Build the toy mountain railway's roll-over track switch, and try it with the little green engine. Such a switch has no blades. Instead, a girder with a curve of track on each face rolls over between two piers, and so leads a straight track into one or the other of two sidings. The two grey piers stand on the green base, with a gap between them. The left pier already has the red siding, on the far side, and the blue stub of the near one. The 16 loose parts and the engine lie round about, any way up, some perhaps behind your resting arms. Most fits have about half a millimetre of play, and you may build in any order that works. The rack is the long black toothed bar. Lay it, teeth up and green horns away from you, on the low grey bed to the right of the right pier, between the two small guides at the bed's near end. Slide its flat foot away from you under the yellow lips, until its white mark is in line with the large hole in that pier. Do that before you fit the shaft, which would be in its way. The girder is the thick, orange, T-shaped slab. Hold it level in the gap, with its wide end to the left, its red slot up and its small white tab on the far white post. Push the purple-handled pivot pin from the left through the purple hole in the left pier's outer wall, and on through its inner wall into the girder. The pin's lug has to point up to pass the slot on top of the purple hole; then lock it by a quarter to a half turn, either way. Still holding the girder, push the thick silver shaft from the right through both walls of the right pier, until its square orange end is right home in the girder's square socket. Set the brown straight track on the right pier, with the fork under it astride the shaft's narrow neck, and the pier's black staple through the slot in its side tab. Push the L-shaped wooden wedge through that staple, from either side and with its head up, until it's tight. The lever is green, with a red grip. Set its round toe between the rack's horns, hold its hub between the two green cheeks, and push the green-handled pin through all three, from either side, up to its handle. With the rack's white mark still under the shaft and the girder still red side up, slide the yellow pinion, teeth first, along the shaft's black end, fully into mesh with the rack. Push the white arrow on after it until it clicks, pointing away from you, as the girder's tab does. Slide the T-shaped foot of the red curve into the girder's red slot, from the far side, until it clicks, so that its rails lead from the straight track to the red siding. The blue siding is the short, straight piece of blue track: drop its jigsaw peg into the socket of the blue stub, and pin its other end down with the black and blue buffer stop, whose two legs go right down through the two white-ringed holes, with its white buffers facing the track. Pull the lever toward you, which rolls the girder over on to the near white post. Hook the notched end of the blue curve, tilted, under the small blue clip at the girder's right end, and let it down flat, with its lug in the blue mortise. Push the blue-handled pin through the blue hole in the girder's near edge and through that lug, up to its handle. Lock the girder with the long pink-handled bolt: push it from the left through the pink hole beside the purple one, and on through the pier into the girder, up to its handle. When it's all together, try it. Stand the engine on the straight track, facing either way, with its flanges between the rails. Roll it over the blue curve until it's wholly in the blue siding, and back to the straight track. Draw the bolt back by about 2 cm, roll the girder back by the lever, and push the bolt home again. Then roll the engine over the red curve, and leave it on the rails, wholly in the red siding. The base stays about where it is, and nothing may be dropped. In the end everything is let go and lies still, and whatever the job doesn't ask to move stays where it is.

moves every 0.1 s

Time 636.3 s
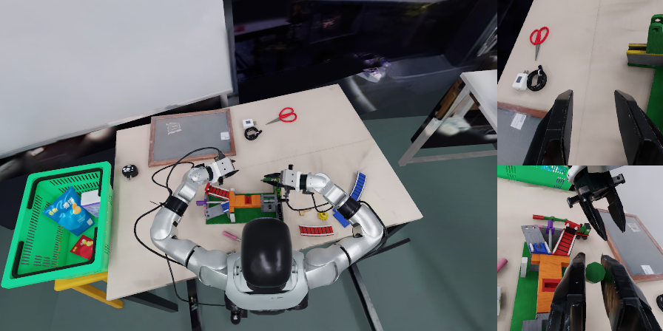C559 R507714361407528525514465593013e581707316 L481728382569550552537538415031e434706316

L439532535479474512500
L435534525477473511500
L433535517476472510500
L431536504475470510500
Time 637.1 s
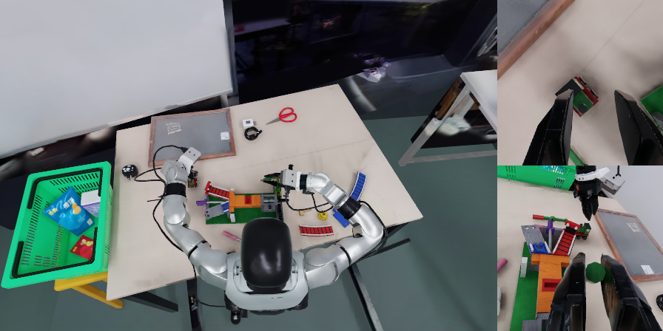C559 R507714361407528525514465593013e581707316 L439749385520588542584507446031e442704325

L448530453474467505500
L457528444475468503500
L461528438475467502500
L475525440478471501500
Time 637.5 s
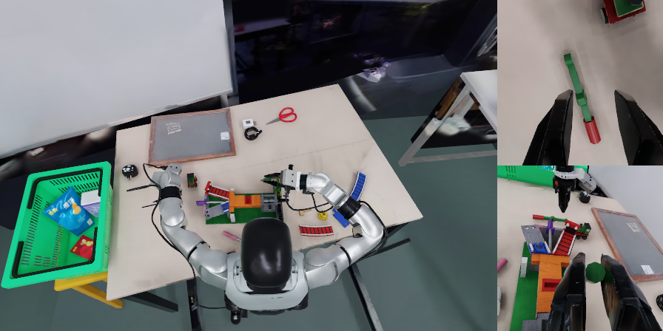C559 R507714361407528525514465593013e581707316 L424758367504598520598499482031e440705323

L486521445481475499500
L493516457486482499500
L497512467490487499500
L500506482494494499500
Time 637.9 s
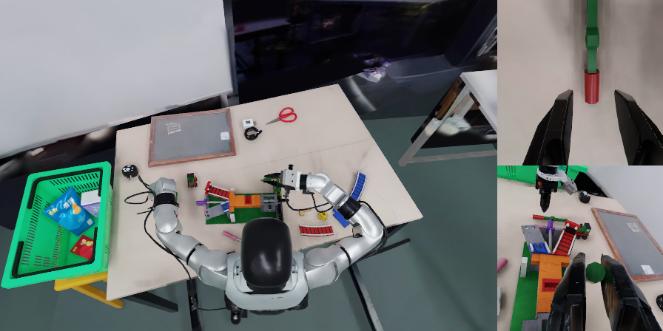C559 R507714361407528525514465593013e581707316 L422763354503600506600497504031e437707320

L500503491497497500500
L499501496
L500501497
L499502496
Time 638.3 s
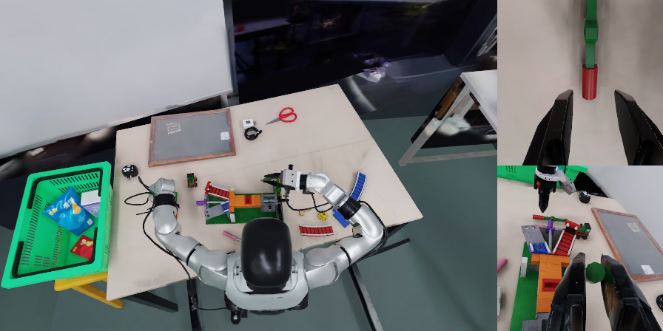C559 R507714361407528525514465593013e581707316 L422763353503600506600496506031e436707319

L498502496
L498502496
L498501497
hold
